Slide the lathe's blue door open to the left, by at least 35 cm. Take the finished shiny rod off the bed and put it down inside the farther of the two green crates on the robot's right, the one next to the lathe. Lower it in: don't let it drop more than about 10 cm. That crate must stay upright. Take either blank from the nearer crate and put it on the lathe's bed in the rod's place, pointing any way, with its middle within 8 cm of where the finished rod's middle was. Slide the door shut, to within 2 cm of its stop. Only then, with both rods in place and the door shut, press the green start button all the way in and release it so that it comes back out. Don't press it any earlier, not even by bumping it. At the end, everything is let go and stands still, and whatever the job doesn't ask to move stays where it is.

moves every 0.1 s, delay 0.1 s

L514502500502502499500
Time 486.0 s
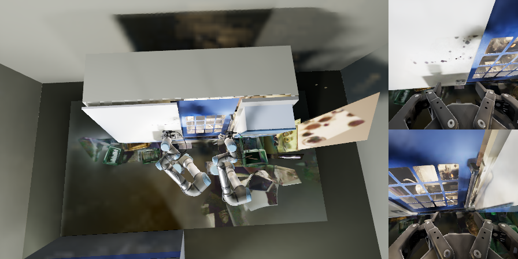C581 R577894301502588548600500497087 L436893304500587549600501499088

L528504500504505499500
R507507493497495498500 L551507500508509498500
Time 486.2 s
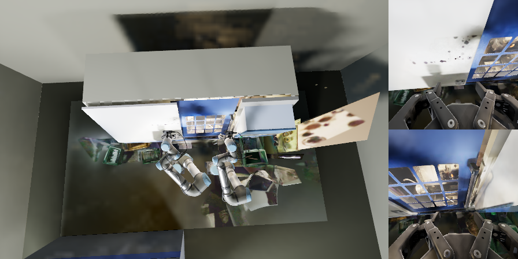C581 R577894301502588548600500497087 L439893304501587550600500497088

R513513485495490496500 L562508500510511497500
R523523475491483493500 L574510500511512496500
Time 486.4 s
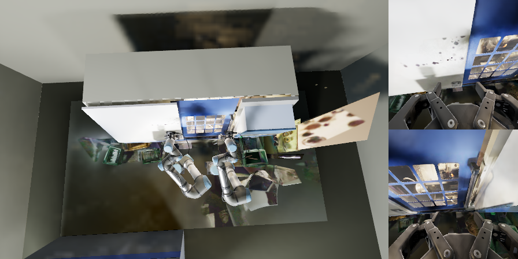C581 R578895299501588547600499500087 L448895304505584554600499491088

R527527471490480492500 L576510500511512496500
R531530468488477491500 L578511500511513497500
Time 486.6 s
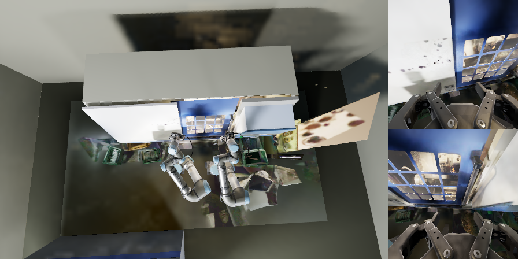C581 R582899295500591542599494511087 L461896304512580559599498484088

R530531467488477490500 L578511499512513497500
R531531467488477490500 L578511500512513496500
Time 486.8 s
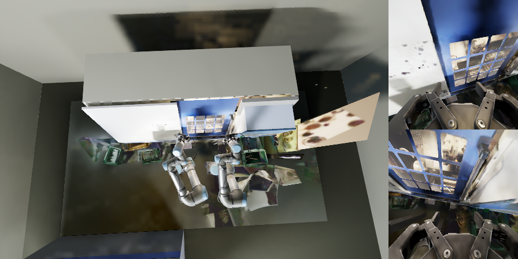C581 R588904289500594535596490527087 L476898304518575564597497475088

R531532468488477491500 L578511500511512495500
R535532469489477492500 L577511502510512495500
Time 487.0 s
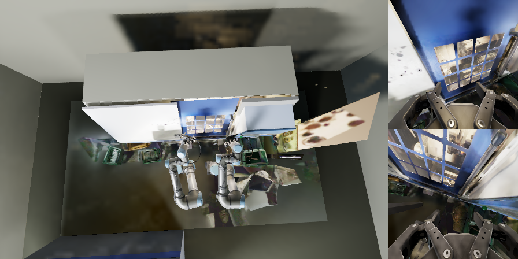C581 R593910283501596528590487541087 L490900303525569568594497467088

R537534470489476492500 L578512503510511495500
R541534473491476493500 L577512505510510495500
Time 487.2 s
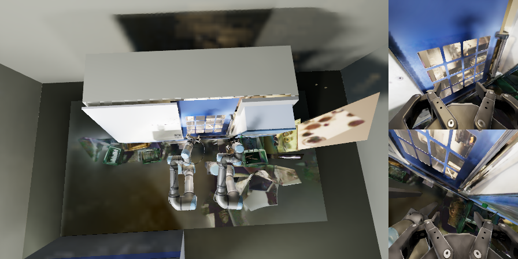C581 R600916277503598521582486555087 L504902304533564570592496460088

R542535475491476494500 L577512506509509494500
R544534478493476496500 L577512508508508493476
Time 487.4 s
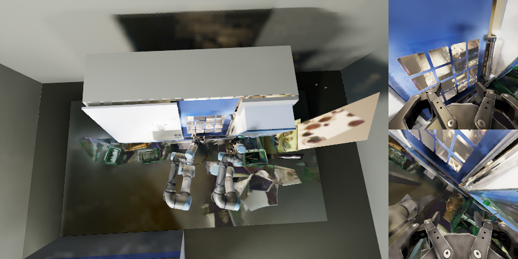C581 R607922272504599516572486568087 L519904305539558572589496454088

R545534480493477496500 L577512510508507492476
R547534483494477498500 L576512513507505491476
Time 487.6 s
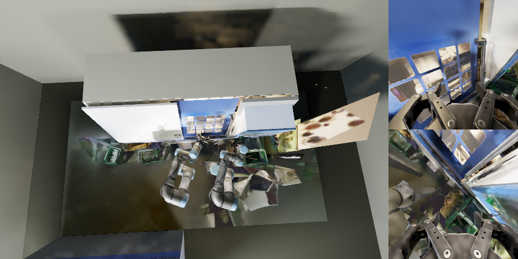C581 R615928268505599512560488579087 L533906306546552572586495450079

R548534485494478498500 L576511516506504490493
R548534487495478500500 L575511519505502489500
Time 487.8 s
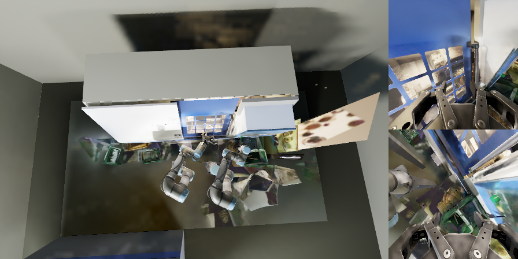C581 R624935265505600508548490587087 L547908309551546573584492447063

R548533489496479500500 L575511520504501489500
R549533490497479501500 L573511522504501489500
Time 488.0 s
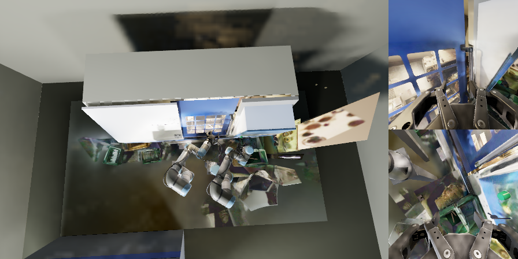C581 R633941262504600506535493593087 L561910312555540574583488445063

R549533490497479502500 L571511522503501489500
R549532491496480502500 L560512523503501491500
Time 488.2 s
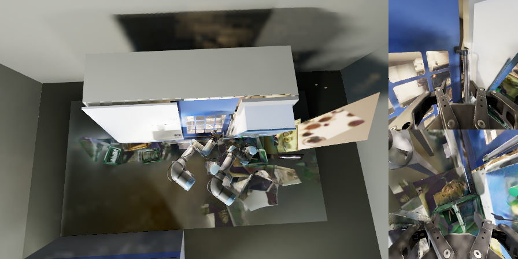C581 R642947260503600504522495597087 L574912316558534574581483444063

R547531491496481501500 L549511522502500493500
R538525493497484500500 L538510524501500496500
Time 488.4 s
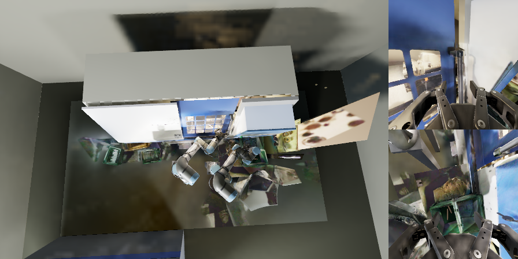C581 R650953259501600502509498600087 L585914320560529575580479444063

R530519494498487501500 L534510525
R516509498499494501500 L529510528
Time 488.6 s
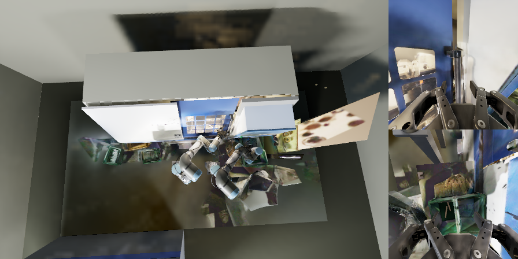C581 R657958257500600500499500600087 L592916325560527575580478444063

R507503499 L527512530
L522511527
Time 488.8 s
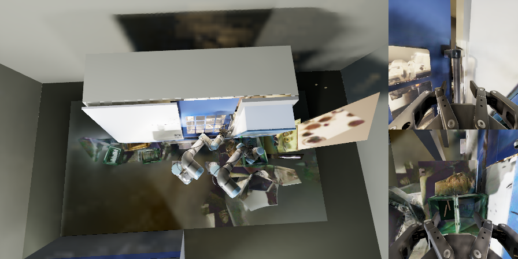C581 R660959257499600500495500600087 L597918330561527575580478444063

L518510523
L510506513500500500464
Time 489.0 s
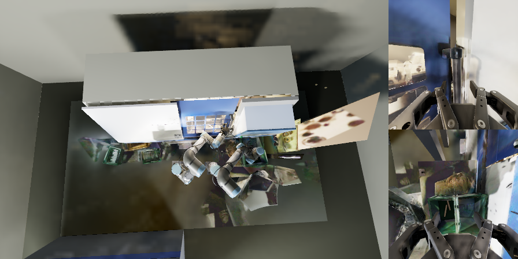C581 R660959257499600500496500600087 L601919335561527575580478444063

L505503506500500500464
L501501501500501500465
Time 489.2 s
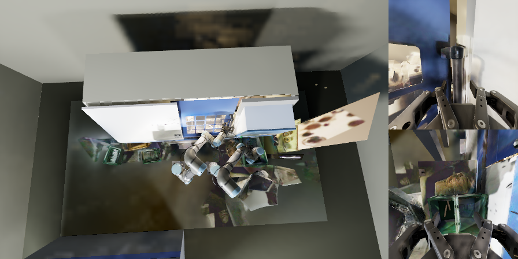C581 R660959257499600500496500600087 L603920337561527575580478444054

L501500501500501500482
hold
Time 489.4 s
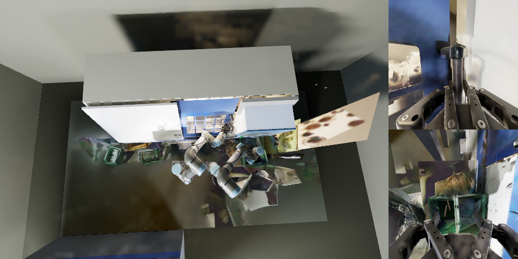C581 R660959257499600500496500600087 L603920337561527574579477443028

hold
hold
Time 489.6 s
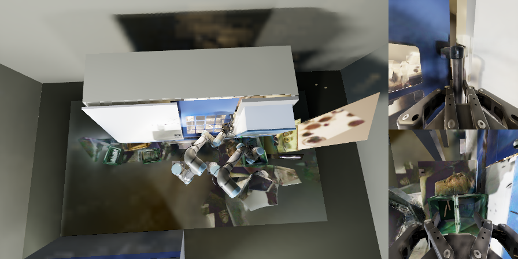C581 R660959257500600500496500600087 L603920337561527574579478443027

L499500499
L498500499
L494500499
L491499500
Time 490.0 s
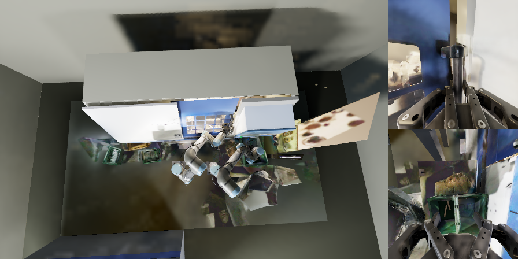C581 R660959257500600500496500600087 L603921337561527574579478443027

L484499499
L479499500
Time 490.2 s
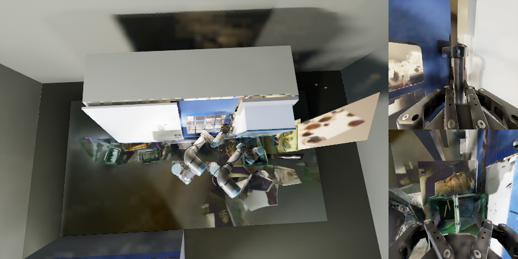C581 R660959257500600500496500600087 L601921337561527574579477443028

R487503502 L471499500
R474505503501500500500 L467499500
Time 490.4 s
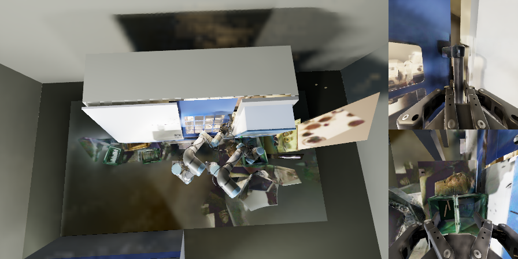C581 R660959257500600500496500600087 L598921337562527574579477443028

R453509505 L459499500
R443510506502500500500 L454498499
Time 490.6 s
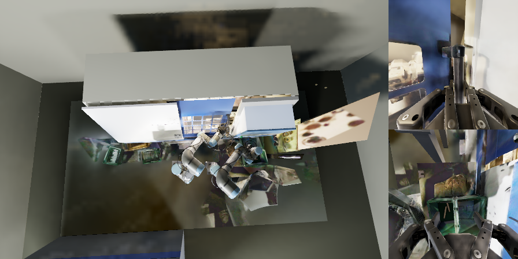C581 R654960258500600500496500600087 L592921336562527574579477443028

R433512508 L447498499
R432512508502500500500 L442498499
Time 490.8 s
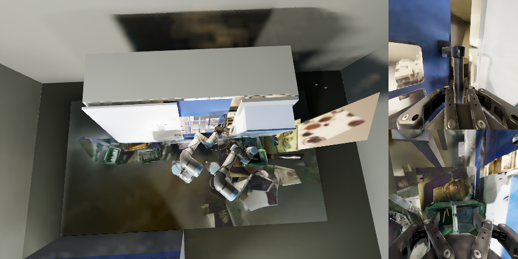C581 R643962259500600501496499600087 L583921336562528574579477443028

R432513511 L439498498
R433514513502500500500 L437498498
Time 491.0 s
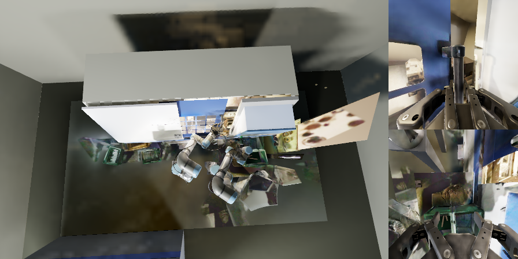C581 R630964261500600502496498600087 L573921335562528574579477443028

R436517521502500500500 L437498498
R438519527503500500500 L437498498
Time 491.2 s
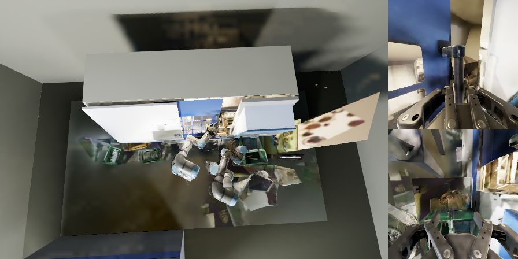C581 R618967264500600504496496600087 L562921335562528574579477443028

R444521537503500500500 L437498498
R449522542503500500500 L436498498
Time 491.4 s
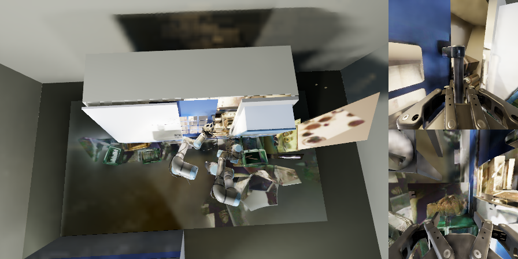C581 R607970270500600506496494600087 L551921334562528574579477443028

R456524549503500500500 L437498498
R461526552503500500500 L437499498
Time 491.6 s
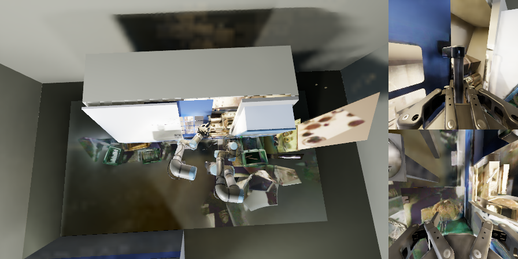C581 R597974278500600508496492600087 L539921334562527574579477443028

R467527556503500500500 L442499498
R471526558503500500500 L445499498
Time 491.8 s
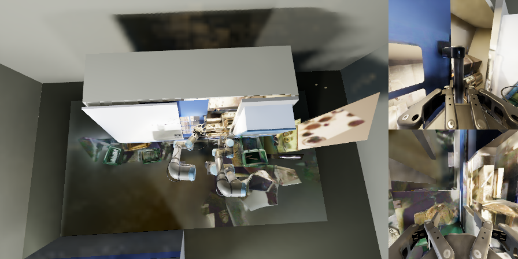C581 R590978288500599510496490599087 L528921333562527574579477443028

R474525561503500500500 L453499498
R475526561503500500500 L457499498
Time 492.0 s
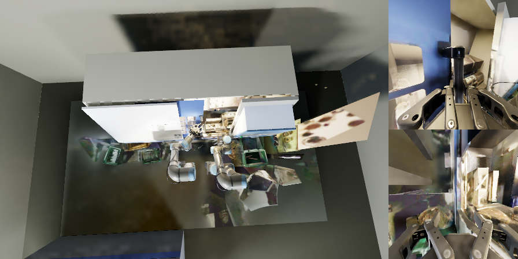C581 R585983299499599512496488599087 L519920333562527574579477443028

R476525557503500500500 L465500498
R477524554503500500500 L470500498
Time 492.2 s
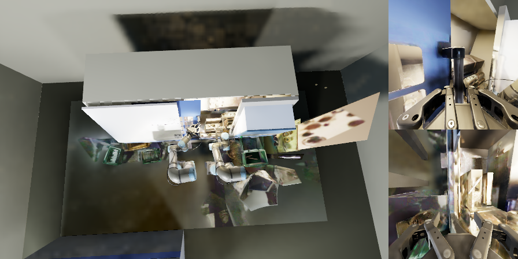C581 R581988310499599514496486599087 L511920333561527574579477443028

R482518542 L478500499
R487514532502500500500 L482500499
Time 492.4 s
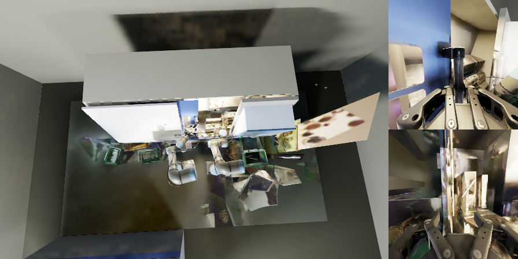C581 R577992320499599516496484599087 L506920332561527574579477443028

R494507515 L490500499
R498504506 L495500500
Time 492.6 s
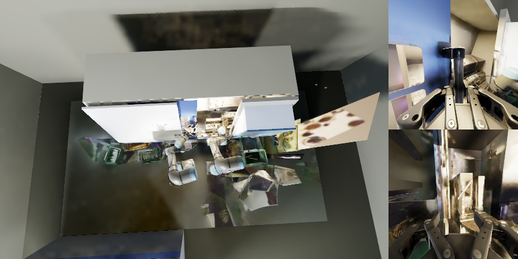C581 R574994325499599517496483598087 L503920332561527574579477443028

hold
hold
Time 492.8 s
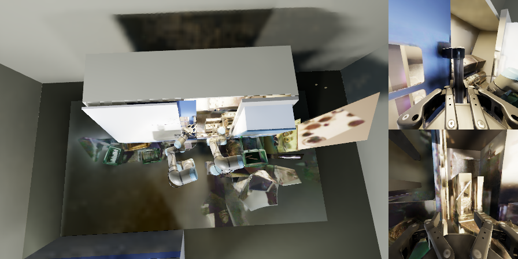C581 R574994326499598518496482598087 L503920332561527574579477443028

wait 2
R497509505498505500460
R493518511497511501460
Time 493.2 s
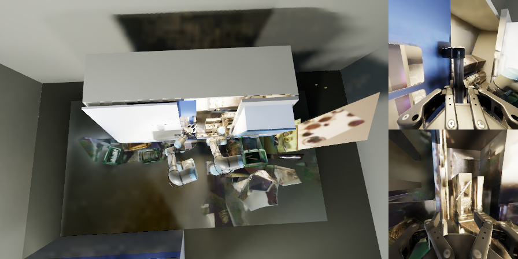C581 R574994326499598517496483598087 L503920332561527574579477443028

R487529519495519502460
R485534522494523502462
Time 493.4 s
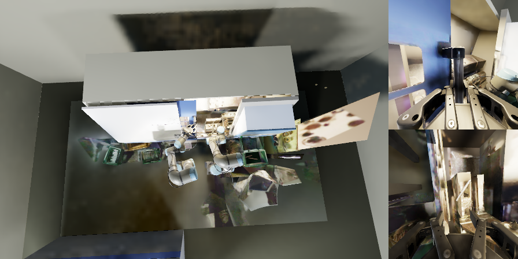C581 R573998329500599515505485599064 L503920332561527574579477443028

R483538524493525502477
R484538523493525502487
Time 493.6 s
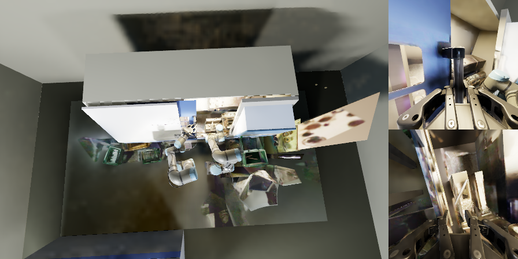C581 R570999333501599511520489597042 L503920332561527574579477443028

R484537523493524502500
R484536523493524502500
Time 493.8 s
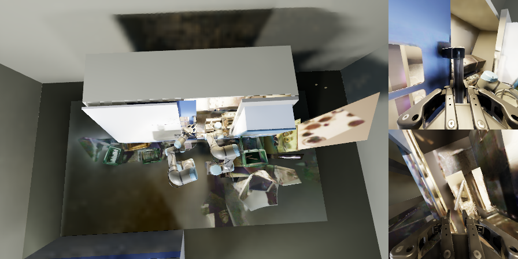C581 R567999337501600507535493593034 L503920332561527574579477443028

R486530518495519501500
R489524514496515501500
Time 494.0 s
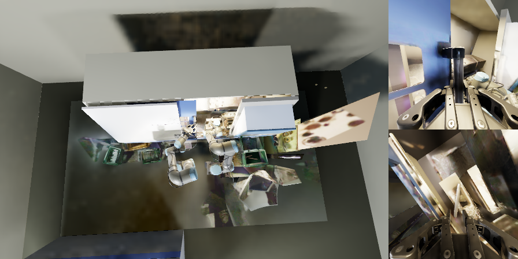C581 R564999342501600502549498587034 L503920332561527574579477443028

R494512506498507500500
R498505503499503500500
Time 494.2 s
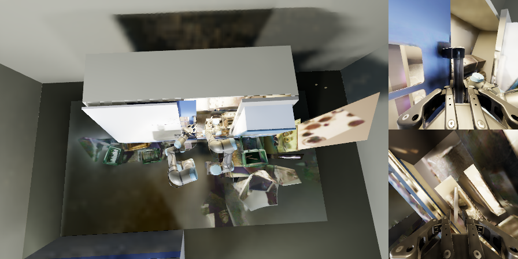C581 R563999344500600500556500583034 L503920332561527574579477443028

hold
hold
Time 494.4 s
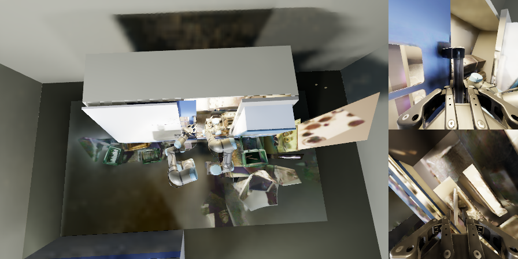C581 R562999344500600500557500582034 L503920332561527574579477443028

hold
R500506499
R500513499
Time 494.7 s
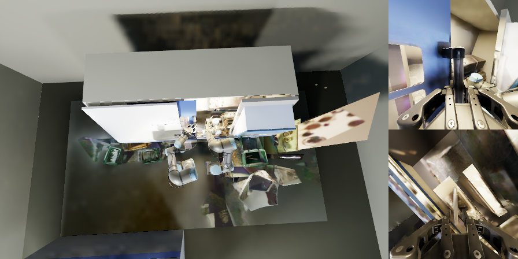C581 R562999344500600500557500582034 L503920332561527574579477443028

R501520499
R501522499
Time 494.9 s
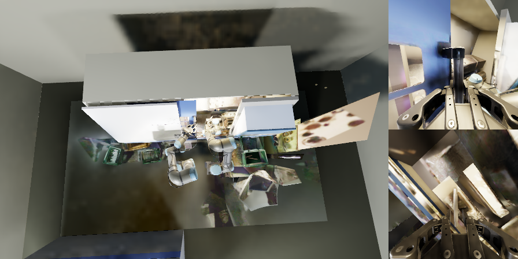C581 R562999344500600500557500582034 L503920332561527574579478443028

R501519499
R501515499
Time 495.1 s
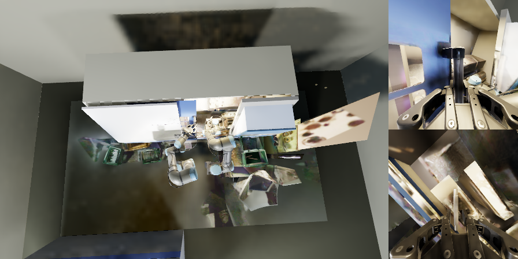C581 R563999344500600500557500582034 L503920332561527574579478443028

R501508499
R501504499
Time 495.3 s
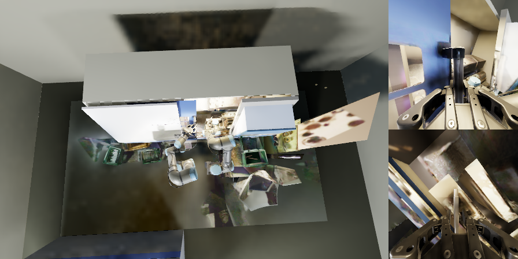C581 R563999344500600500557500582034 L503920332561527574579478443028

R500501500500500500466
R500501500500500500466
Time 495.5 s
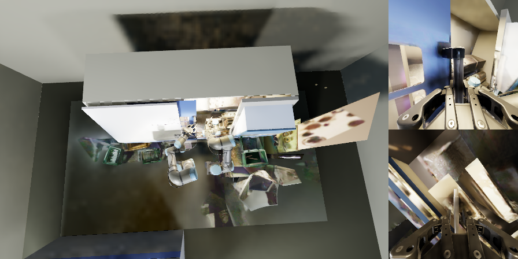C581 R563999344500600500557500582034 L503920332561527574579478443028

R500500500500500500466
R499500500500500500481
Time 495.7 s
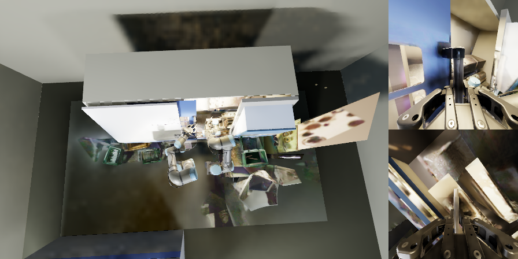C581 R563999344500600500557500582016 L503920332561527574579478443028

R499500500500500500486
R499500501500500500486
